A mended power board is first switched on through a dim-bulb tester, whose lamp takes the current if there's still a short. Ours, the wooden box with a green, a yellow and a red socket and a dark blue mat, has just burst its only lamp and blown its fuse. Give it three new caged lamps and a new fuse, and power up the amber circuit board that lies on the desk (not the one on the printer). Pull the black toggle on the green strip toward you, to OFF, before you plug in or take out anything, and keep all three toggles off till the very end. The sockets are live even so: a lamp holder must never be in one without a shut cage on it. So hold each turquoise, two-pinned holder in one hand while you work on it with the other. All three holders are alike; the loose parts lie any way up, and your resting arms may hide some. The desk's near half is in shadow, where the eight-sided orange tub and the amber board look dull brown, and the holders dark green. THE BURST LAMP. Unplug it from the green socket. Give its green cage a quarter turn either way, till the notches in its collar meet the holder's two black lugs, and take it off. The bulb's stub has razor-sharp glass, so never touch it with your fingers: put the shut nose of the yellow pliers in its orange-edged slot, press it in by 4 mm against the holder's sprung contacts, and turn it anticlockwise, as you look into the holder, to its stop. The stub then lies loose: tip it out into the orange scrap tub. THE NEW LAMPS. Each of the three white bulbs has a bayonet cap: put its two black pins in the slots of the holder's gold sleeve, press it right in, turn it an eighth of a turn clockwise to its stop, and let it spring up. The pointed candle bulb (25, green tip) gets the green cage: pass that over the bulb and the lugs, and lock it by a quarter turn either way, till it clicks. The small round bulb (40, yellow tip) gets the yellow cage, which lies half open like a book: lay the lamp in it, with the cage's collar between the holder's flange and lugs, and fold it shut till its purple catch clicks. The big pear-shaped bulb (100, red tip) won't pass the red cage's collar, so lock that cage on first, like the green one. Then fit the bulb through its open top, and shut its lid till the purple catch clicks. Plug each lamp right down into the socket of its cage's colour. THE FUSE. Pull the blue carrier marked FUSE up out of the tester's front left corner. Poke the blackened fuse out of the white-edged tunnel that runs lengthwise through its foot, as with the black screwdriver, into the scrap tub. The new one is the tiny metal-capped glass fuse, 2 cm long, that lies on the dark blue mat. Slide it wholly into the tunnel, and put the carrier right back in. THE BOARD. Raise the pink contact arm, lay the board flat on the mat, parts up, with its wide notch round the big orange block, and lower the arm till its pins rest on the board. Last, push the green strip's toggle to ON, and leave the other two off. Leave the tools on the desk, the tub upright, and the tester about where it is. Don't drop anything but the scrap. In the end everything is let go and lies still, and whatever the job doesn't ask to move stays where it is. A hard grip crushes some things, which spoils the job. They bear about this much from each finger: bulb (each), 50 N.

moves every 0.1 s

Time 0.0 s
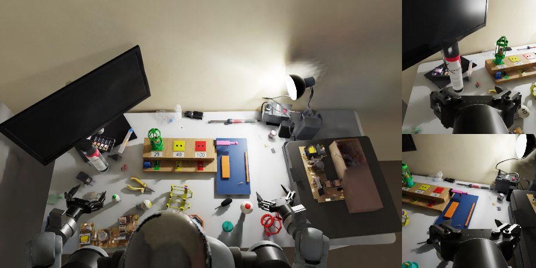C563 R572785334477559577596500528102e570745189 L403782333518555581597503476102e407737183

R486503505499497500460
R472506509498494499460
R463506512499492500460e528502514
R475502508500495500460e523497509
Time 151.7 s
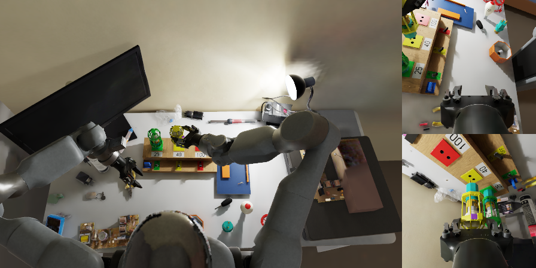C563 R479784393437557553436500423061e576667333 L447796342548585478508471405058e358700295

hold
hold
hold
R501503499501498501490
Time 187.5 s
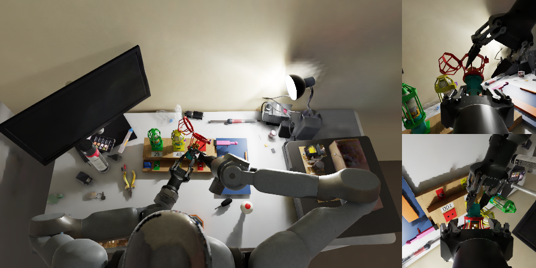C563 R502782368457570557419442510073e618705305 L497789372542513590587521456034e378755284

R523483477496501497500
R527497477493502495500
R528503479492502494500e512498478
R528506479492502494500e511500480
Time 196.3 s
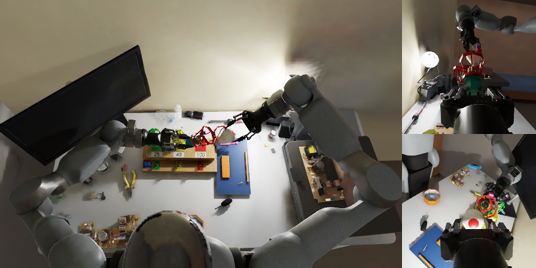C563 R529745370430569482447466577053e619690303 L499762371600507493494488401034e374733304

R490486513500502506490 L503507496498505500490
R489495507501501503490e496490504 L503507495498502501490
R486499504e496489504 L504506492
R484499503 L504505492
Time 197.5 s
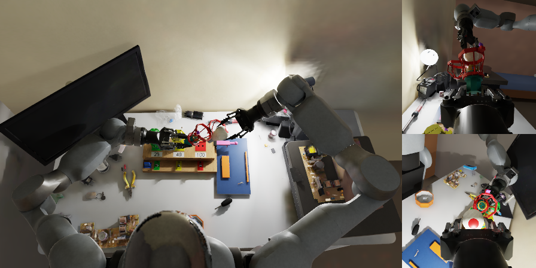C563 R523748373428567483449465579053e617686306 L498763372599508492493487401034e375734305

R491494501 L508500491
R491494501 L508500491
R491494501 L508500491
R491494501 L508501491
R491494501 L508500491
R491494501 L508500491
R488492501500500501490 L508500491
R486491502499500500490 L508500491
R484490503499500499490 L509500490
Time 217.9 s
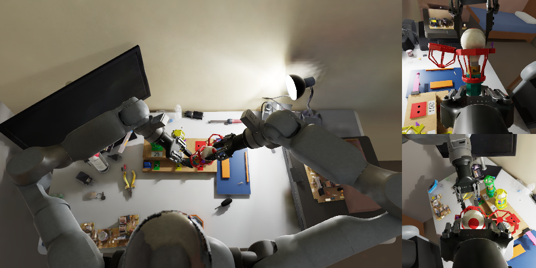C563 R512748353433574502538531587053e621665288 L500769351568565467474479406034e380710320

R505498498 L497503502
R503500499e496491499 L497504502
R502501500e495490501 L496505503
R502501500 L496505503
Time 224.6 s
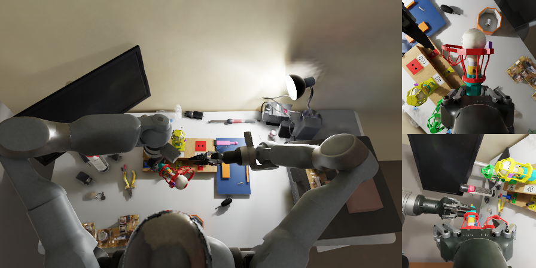C563 R494768353402519498519597518092e604680320 L466777350496600498440496420034e396658323

R482502484499515504500
R481503485499515504500
R481502485500515504500e517524488
R481502485500514504500e515528489
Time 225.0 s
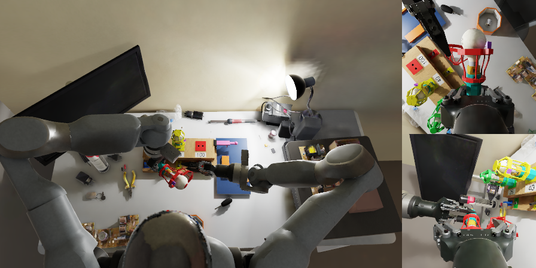C563 R487770349403515521519597516092e609687316 L466777350496600498440496420034e396658323

R482501486499515504500
R481502486499515504500
R481503484499515504500
R480504484499515504500e500546497
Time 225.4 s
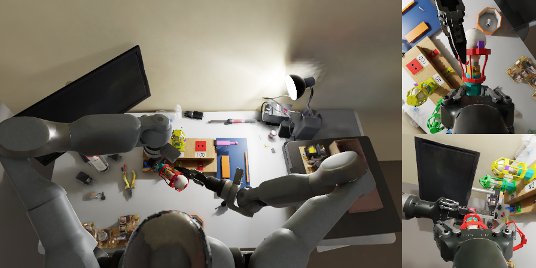C563 R481772346410511543518598513092e610699315 L466777350496600498440496420034e396658323

R480503484499514504500e499553494
R488500490499508504500
R489501492499507503500
R489501496501509502500
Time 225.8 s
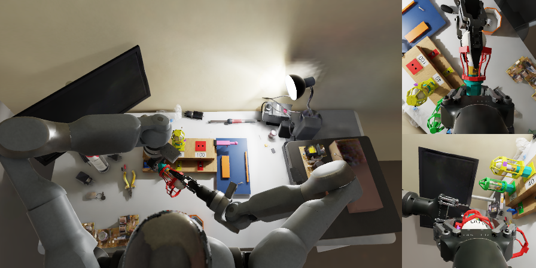C563 R476773344418507556516598512092e609713314 L466777350496600498440496420034e396658323

R487502491499507502500e497537490
R489501496499503502500e504528485
R492500499 L503499502
R491500500 L504499502
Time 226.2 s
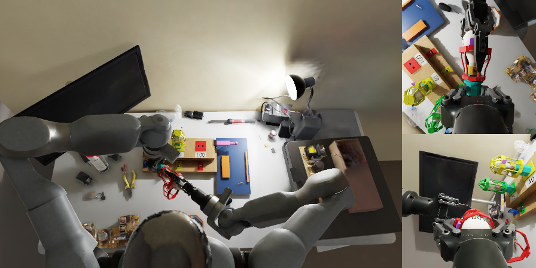C563 R473773344421506561515598511092e608722311 L465777349495600498440495420034e396658323

R492500499e503509492 L504498501
R492500499e505511488 L504498501
R493499500 L506498500
R492499500 L507498500
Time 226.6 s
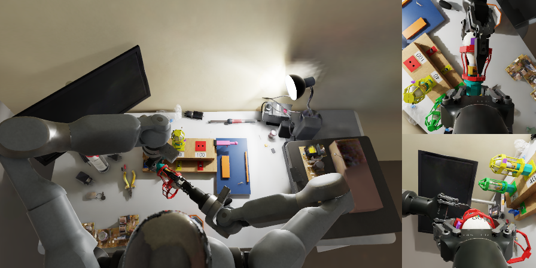C563 R472774345421506561515598511092e609725309 L464777350494600498441495420034e396658323

R492499499 L507498499
R493499498e503508492 L508498497
R494498497e504507491 L509497496
R496498497 L510497496499501497490
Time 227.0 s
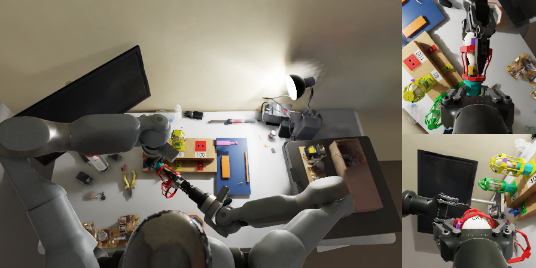C563 R471774346421506561516598511092e610727307 L463778351494600499441495419034e396658323

R495498497 L510497496499501497490
R495498497 L510497496
R495498497 L510497496
R495498497 L510497496
R495498497 L510497496
R505497491 L510497496
R513496486 L510497496
R516497485e520497473 L508497498
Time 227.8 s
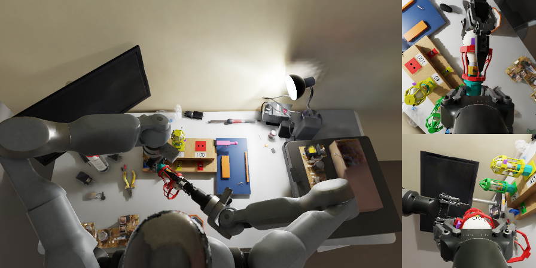C563 R474772343420505560515598512092e613726304 L466777349496600497440495420034e396658323

R509500490e515503476 L503499500
R509502492
R508501491
R509500491
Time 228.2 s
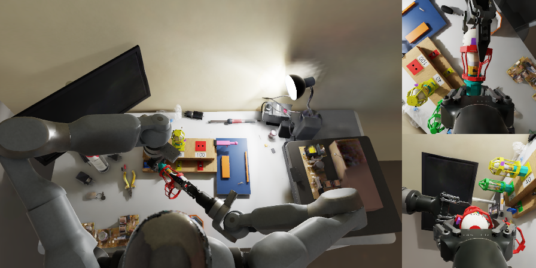C563 R478772341420505560515598511092e617726297 L466777350497600498440496420034e396658323

R507500493e510501481
R506500494e510503480
R506500496
R505499497
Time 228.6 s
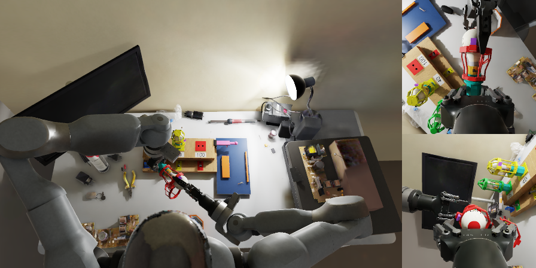C563 R481773338420506560515598510092e620726291 L466777350497600498440496420034e396658323

R505498497
R505498496e507500486
R502499496e505501488
hold
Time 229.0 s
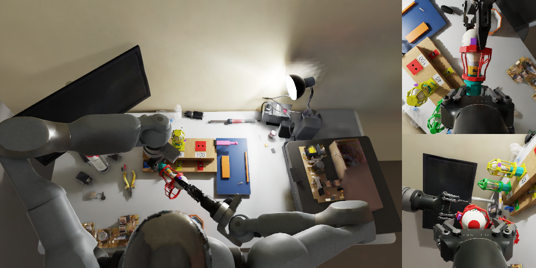C563 R482772337420506560515598510092e622725288 L466777350497600498440496420034e396658323

hold
hold
R512498491
R524498482
R523501484
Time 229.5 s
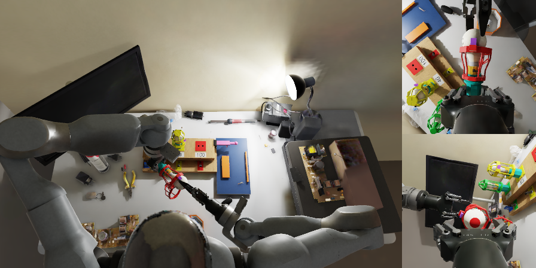C563 R487772334420505560515598511092e625722283 L466777350497600498440496420034e396658323

R522501483e514484471 Le506490498
R526498480500499499500e515479466 Le508488498
R525500484 L500499502
R521495493502496494500
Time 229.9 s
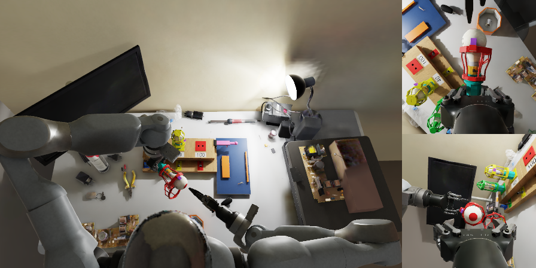C563 R496771327419507558517598511092e629713271 L466777350496600498440496420034e397655322

R520492496503490489500
R523489503505490486500 Le509488498
R521486506507490486500 Le510486497
R519485506507489486500 L511505499499497494490
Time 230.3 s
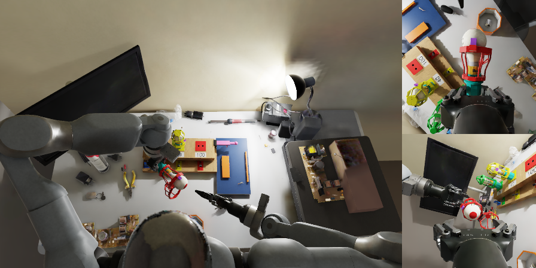C563 R504768325413521545532593520092e632699259 L467777350498600498440497420034e398654322

R520486507506489486500 L524512495496495486490
R519485507506489486500 L528515493494494483490
R519486506507489486500 L529514493494493483490
R519486506507489486500 L530513493494493483490
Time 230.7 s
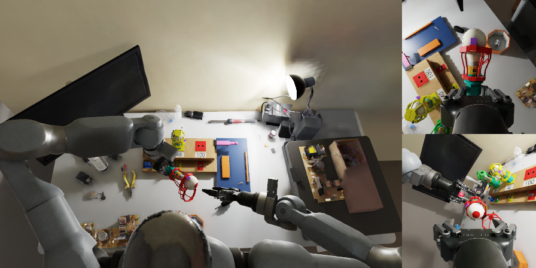C563 R511764326412536531545583533092e632692247 L478782347521597491447503415034e391664323

R519487507507489486500 L530513493494494483490
R519486507507489486500 L530513494495493483490
R520487507507489486500 L530513494495493483490
R520488508507489486500 L530513493494494483490
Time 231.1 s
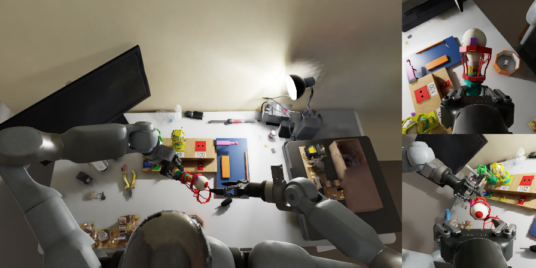C563 R518760327417552519554570547092e631690244 L489788344544589486456507410034e384677323

R518488508506489486500e501500506 L531512494494493482490
R516489507506489486500e501486514 L530512495494493482490e488538497
R514492505506488486500 L529512494494493483490e490539497
R515497503505487485500 L531512495495493483490
